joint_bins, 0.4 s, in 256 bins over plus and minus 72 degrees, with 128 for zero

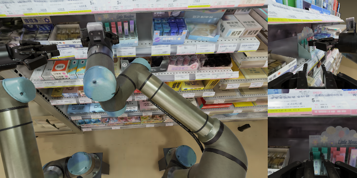R joints 142 -93 76 -152 -135 -170, 391 99 1323, 98 10 -15, 10 -100 -1, 16. L joints 102 -118 85 -107 -157 -141, 296 254 1318, 48 -84 -26, -87 -50 1, 30. Camera -92 -3 1625, 56 -3 -83, -6 -100 -1

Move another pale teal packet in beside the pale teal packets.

128 128 129 127 128 127 1 128 128 128 128 128 128 87
